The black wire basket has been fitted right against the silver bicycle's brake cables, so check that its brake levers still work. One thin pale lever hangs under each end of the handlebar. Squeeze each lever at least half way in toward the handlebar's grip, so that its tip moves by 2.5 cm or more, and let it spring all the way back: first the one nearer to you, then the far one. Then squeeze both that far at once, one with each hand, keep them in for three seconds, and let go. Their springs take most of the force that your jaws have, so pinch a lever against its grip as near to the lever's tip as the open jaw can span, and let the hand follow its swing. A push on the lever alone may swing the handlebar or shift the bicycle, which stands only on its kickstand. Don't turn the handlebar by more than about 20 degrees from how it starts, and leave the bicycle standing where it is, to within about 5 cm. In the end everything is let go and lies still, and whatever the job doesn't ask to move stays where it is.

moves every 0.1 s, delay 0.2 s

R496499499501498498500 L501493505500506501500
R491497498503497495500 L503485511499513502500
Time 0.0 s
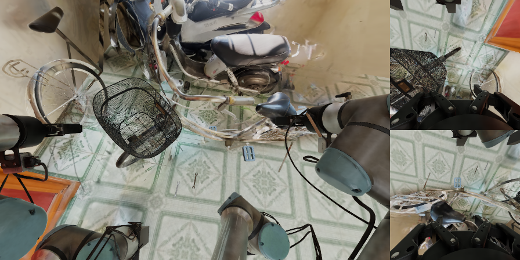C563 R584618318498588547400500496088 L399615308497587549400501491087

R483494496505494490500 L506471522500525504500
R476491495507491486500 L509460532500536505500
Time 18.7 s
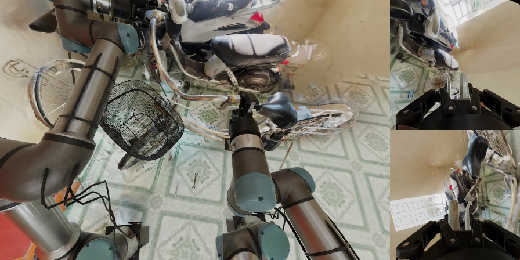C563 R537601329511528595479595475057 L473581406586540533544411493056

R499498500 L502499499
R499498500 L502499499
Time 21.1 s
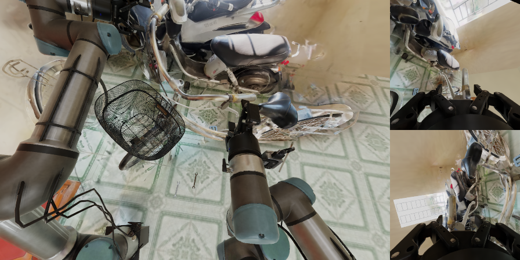C563 R534598316510525596479595477088 L460579399585540534544411493088

R499502489 L489495496
R499503495 L494497498
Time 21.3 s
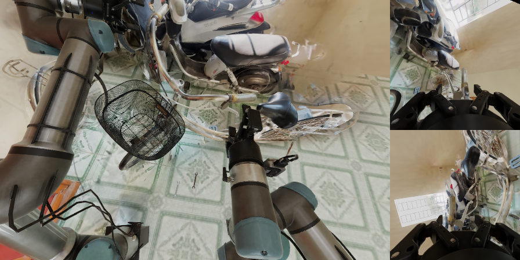C563 R533598311510525596479595477088 L456577397585540534544411493088

R500504498 L496499499
R500504499 L498499500
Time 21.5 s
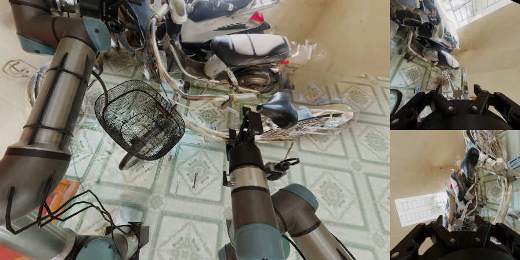C563 R533597310510525596479595477088 L455576397585540534544411493088

R500504500
R500504500
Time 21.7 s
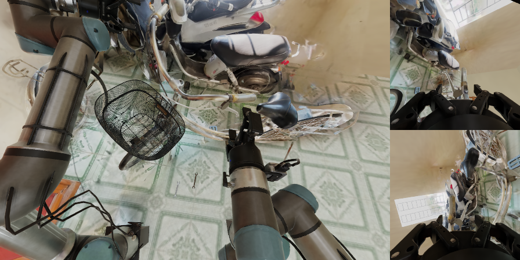C563 R533597309510525596479595477088 L454576397585540534544411493088

R500503500
R500502501
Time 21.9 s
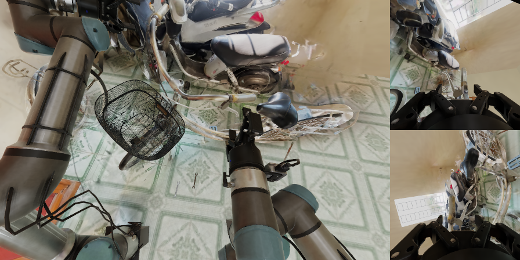C563 R533598309510526596479595477088 L454576396585540534544411493088

hold
hold
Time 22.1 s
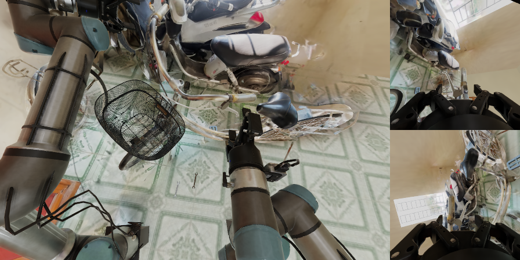C563 R533598309510526596479595476088 L454576396585540534544411493088

hold
hold
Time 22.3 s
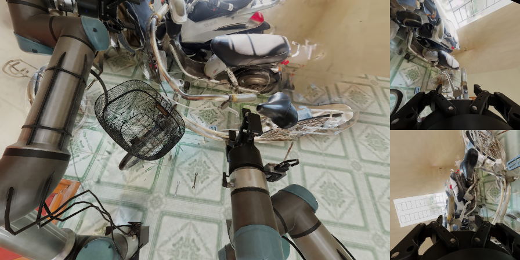C563 R533598309510526596480595476088 L454576397585540534544411493088

hold
hold
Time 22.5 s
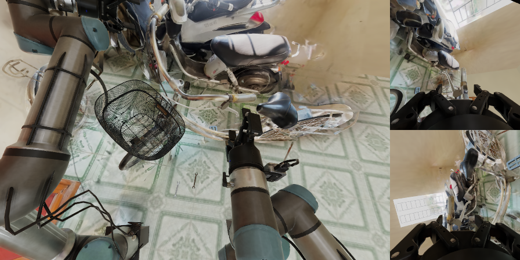C563 R533598309510526596480595476088 L454576396585540534544411493088

hold
hold
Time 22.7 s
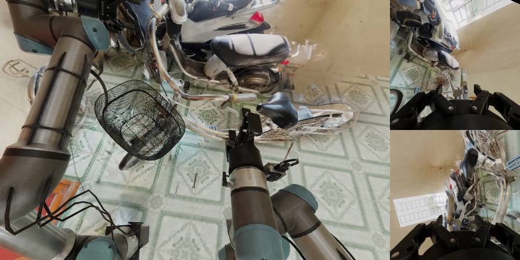C563 R533598309510526596480595476088 L454576397585540534544411493088

hold
hold
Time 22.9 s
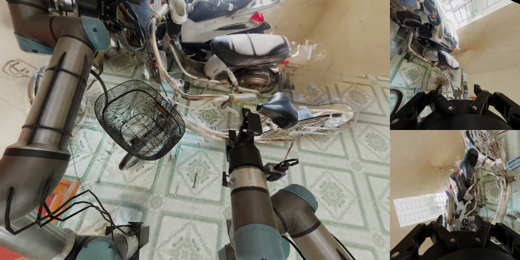C563 R533598309510526596480595476088 L454576397585540534544411493088

hold
hold
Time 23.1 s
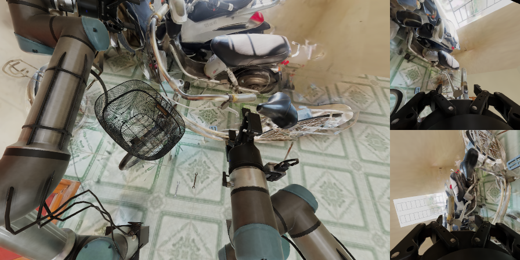C563 R533598309510526596480595476088 L454576397585540534544411493088

hold
hold
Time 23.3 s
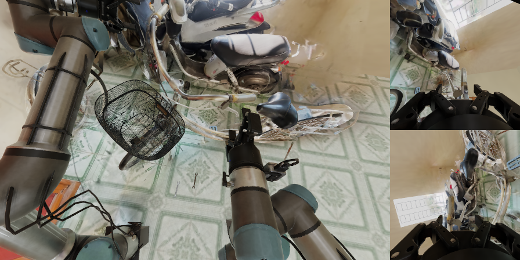C563 R533598309510526596480595476088 L454576397585540534544411493088

done
